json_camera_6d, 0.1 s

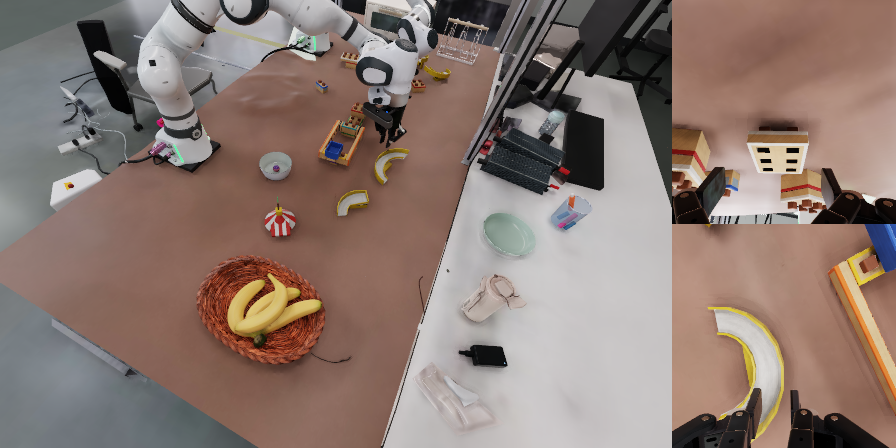R 188 -312 1158, -7 58 81, -69 -61 38, 28. L 247 -790 1565, -43 -8 90, -83 41 -37, 82. Camera 851, 7 -59 -81
{"right": {"position": [0.188, -0.312, 1.158], "rotation": [-0.719, 0.534, -0.445, -0.692, -0.612, 0.384], "gripper": 0.028}, "left": {"position": [0.247, -0.790, 1.565], "rotation": [0.339, 0.908, 0.247, -0.834, 0.412, -0.367], "gripper": 0.082}}

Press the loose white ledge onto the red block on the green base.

{"right": {"position": [0.188, -0.312, 1.158], "rotation": [-0.719, 0.534, -0.445, -0.692, -0.611, 0.385], "gripper": 0.027}, "left": {"position": [0.245, -0.790, 1.567], "rotation": [0.338, 0.909, 0.245, -0.836, 0.410, -0.366], "gripper": 0.082}}
